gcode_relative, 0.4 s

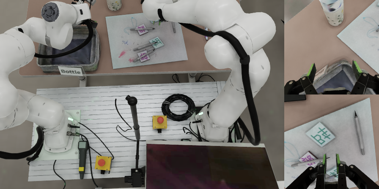R 487 -132 51, 0 0 -100, -22 -97 0, 27. L 469 220 129, 51 -19 -84, -54 -83 -13, 88. Camera -265 -25 1155, 30 -1 -95, -4 -100 0

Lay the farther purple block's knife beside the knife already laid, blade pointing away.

T1 G91 G1 X-8.0 Y39.8 Z-0.3 A-0.1 B-0.2 C-7.4 S27.0
